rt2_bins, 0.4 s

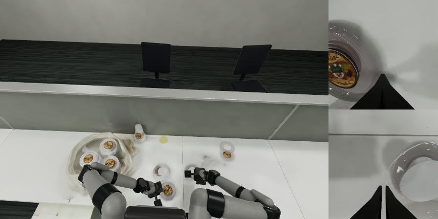R 332 -226 73, 11 24 -96, 99 0 11, 5. L 251 20 18, 9 -26 -96, -35 90 -28, 0. Camera -101 -22 1197, 69 3 -72, 6 -100 2

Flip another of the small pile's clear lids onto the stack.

0 114 128 134 170 108 126 255 126 133 135 128 128 128 255
